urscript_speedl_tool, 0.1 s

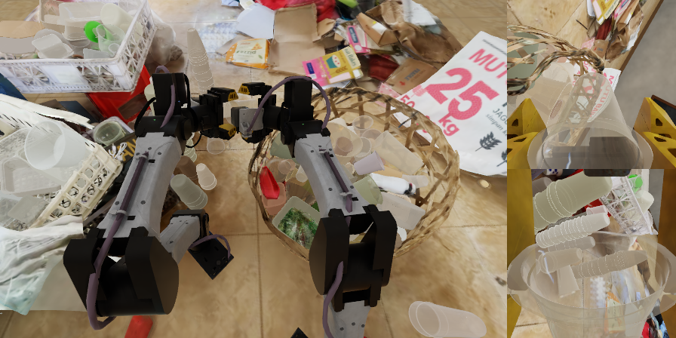R -30 440 453, -77 32 55, 2 -85 52, 94. L -53 422 432, 66 42 62, 5 -85 52, 64. Camera 860, 0 86 52, 100 0 0

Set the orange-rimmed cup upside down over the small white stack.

speedl(in_tool([0.000, 0.000, 0.000, 0.00, 0.00, 0.00]), a=5) # right
rq_move(16) # right
speedl(in_tool([0.000, 0.000, 0.000, 0.00, 0.00, 0.00]), a=5) # left
rq_move(93) # left
